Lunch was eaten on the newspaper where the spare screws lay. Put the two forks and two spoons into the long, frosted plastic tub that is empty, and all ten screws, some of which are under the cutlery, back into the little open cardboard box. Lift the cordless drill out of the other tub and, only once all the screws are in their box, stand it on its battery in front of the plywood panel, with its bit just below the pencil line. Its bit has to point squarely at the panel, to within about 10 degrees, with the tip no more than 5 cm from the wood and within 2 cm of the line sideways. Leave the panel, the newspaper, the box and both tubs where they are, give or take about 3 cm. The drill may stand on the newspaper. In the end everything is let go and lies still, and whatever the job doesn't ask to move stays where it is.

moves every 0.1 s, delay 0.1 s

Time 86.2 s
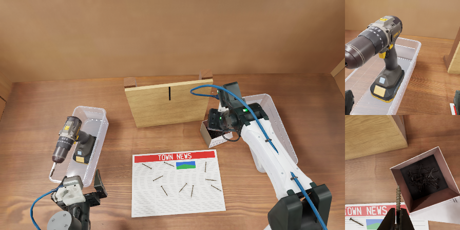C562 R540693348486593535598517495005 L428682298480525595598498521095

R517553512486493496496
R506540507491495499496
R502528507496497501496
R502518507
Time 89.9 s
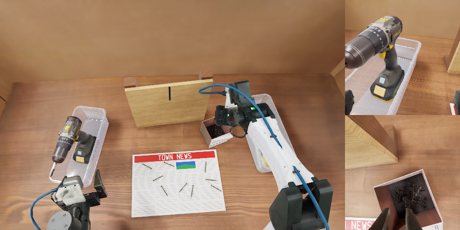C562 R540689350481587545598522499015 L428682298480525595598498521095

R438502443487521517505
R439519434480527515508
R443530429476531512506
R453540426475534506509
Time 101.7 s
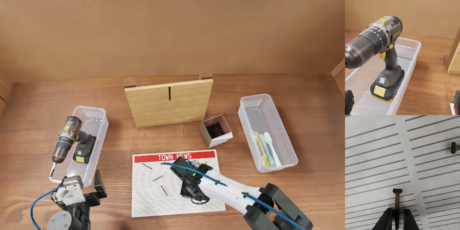C562 R519732291499600501597501478005 L428682298480525595598498521095

R504513497497501497495
R504513497497501497495
R504513497497501497495
R504513497497501497495
R503513497497501497495
R504513497497501497496
R504513497497501497496
R504513497497501497496
R503513497497501497496
R503513497497501497496
R504513497497501497496
R495485510506502505496
R486457523514503513496
R486434544521508518496
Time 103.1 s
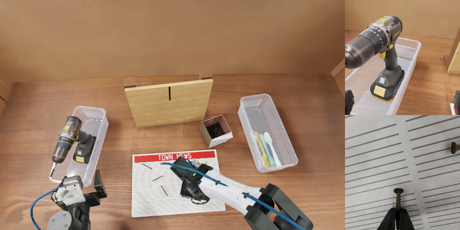C562 R517729293495600505597506478005 L428682298480525595598498521095

R490424560523513518496
R503430576520519513496
R515438583516523509496
R530451587513525504496
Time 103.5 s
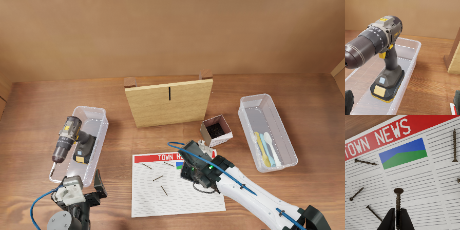C562 R515705312479593529590531468005 L428682298480525595598498521095

R539464589510527501496
R549487584504526497496
R553502579500526495496
R552521567496522493496
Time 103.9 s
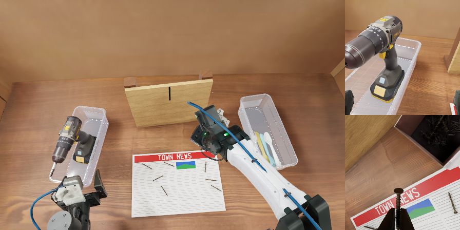C562 R528697339487591540578534447005 L428682298480525595598498521095

R549534557493519493496
R537543537491514493496
R526545524491510494496
R515536515494506496496
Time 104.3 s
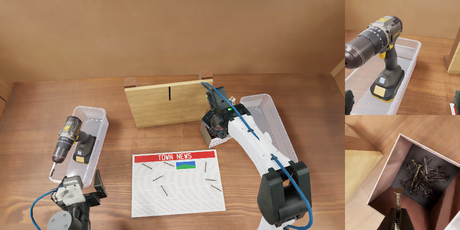C562 R539709351498595531571523434005 L428682298480525595598498521095

R510528514498505497496
R510521515501504498496
R510521513501504498496
R511520508499504497496
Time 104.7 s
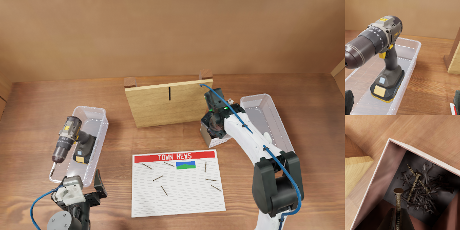C562 R538714353498595531571523433005 L428682298480525595598498521095

R512519504498504497496
R512517503498504497496
R512516502498504497496
R513515502498504497496
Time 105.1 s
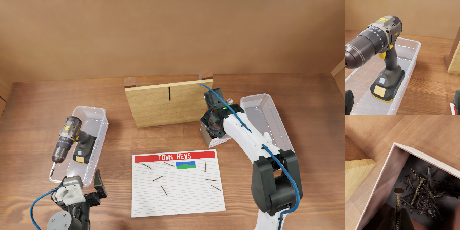C562 R538715354498595531571523433005 L428682298480525595598498521095

R512515502498504497496
R511513502498503497496
R507509501498502498496
R503503501
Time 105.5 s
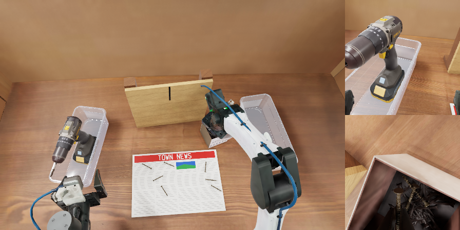C562 R541719354501596529569520431005 L428682298480525595598498521095

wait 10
R499498501
R499498501
R499498502
R499498501
hold
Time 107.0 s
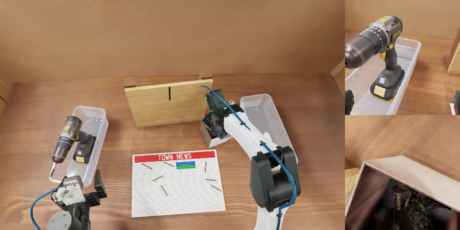C562 R541719354502596529569520430005 L428682298480525595598498521095

hold
hold
R500500500500500500514
R499499500500500500510
R499477503506500502506
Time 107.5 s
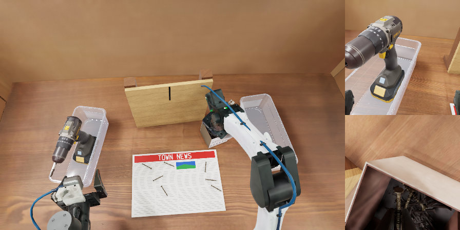C562 R541719354502596529569520430016 L428682298480525595598498521095

R498454506512500503500
R496439503516498503500
R494429499519497503500
R484442477517489499500
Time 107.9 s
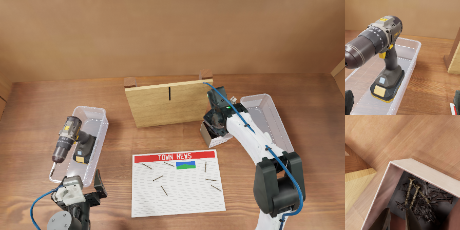C562 R541706356499592540568530433015 L428682298480525595598498521095

R477463457514483493500
R469492433510474486505
R470508424509470482505
R482526421506469478509
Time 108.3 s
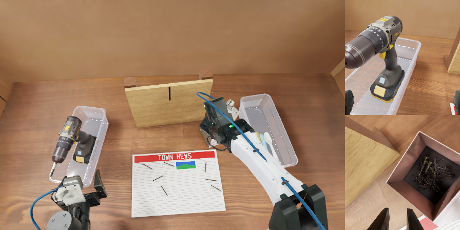C562 R531698339494585552583533454019 L428682298480525595598498521095

R491536425504470477507
R501547439499475477509
R506552452495480478506
R510551469492487481500
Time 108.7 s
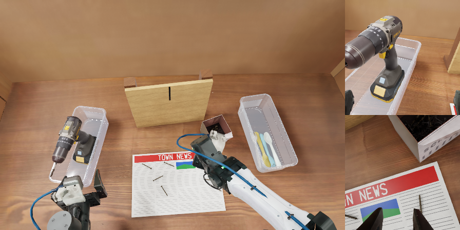C562 R529711318497586550597515479030 L428682298480525595598498521095

R511550477489492483500
R510536485492496488500
R506520488496497492500
R504508492499497496500
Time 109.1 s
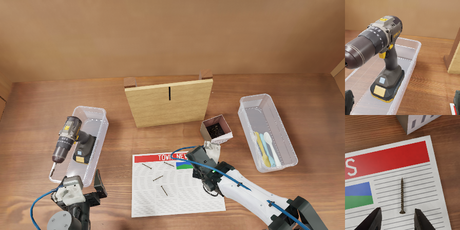C562 R531722315506590542598502483030 L428682298480525595598498521095

R503506493500497497500
R503506492499497497500
R503506492499497497500
R502505493499498497500
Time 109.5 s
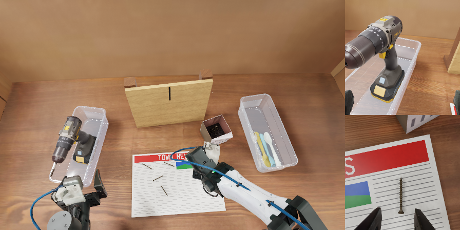C562 R531723314507590542599500484030 L428682298480525595598498521095

R502503496
R501501498
hold
hold
